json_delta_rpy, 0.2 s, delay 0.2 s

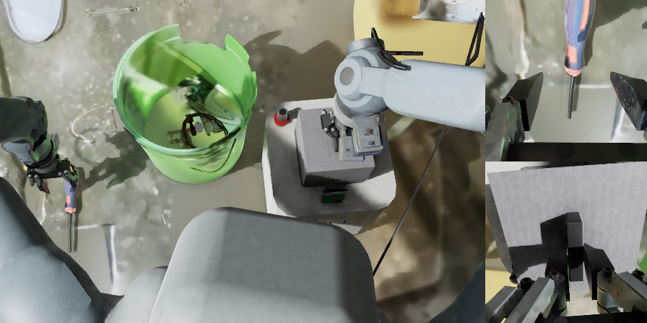R 446 -102 356, 11 3 -99, -25 97 0, 14. L 314 490 88, -18 -5 -98, 29 -96 -1, 61. Camera -5 9 1450, 32 5 -95, 16 -99 0

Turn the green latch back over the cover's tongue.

{"right": {"position": {"x": 0.4, "y": 0.0, "z": 0.5}, "grip": 0.34}, "left": {"grip": 0.61}}
